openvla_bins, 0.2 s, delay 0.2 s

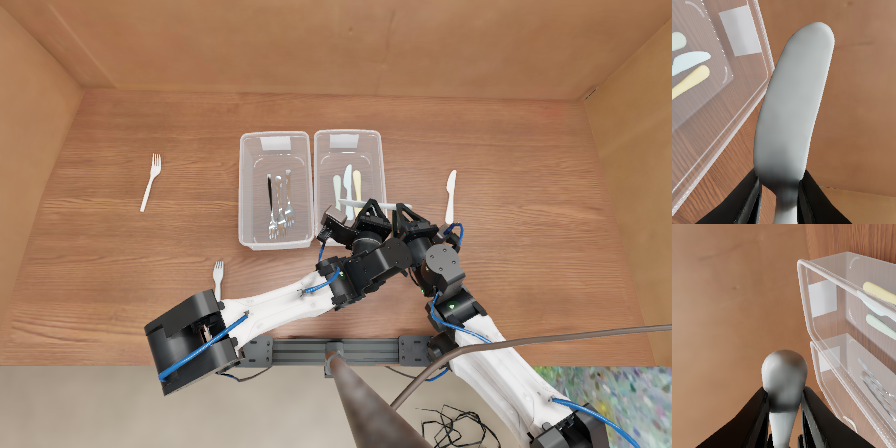R 138 -29 750, -29 -82 50, -25 57 79, 20. L 75 -37 738, 13 -78 62, 27 -57 -78, 20. Camera 899, 4 -32 -95

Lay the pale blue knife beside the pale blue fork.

128 128 128 128 128 128 118 128 129 128 128 128 128 0
